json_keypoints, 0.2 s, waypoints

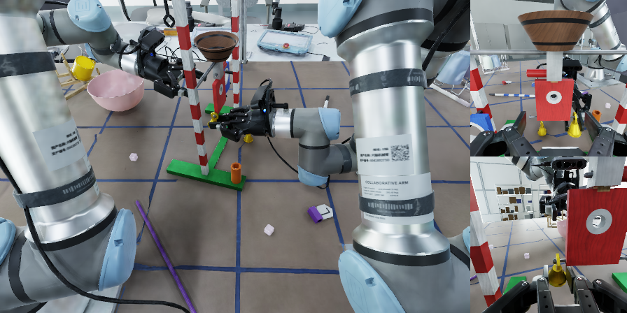R 426 65 122, 28 94 -21, 96 -28 -1, 30. L 487 106 199, -26 -93 -26, -96 27 0, 88. Camera -133 -7 579, 68 2 -73, 2 -100 -2
{"right": {"points": [392.6, -47.3, 147.1, 401.7, 72.5, 122.7, 449.8, 58.2, 122.1]}, "left": {"points": [518.2, 217.2, 229.7, 434.9, 120.2, 198.8, 538.4, 90.8, 199.2]}}

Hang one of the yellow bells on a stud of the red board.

{"right": {"points": [397.3, -49.3, 147.0, 420.9, 66.2, 122.5, 440.1, 60.5, 122.2]}, "left": {"points": [518.1, 217.1, 229.6, 434.9, 120.2, 198.8, 538.2, 90.9, 199.2]}}
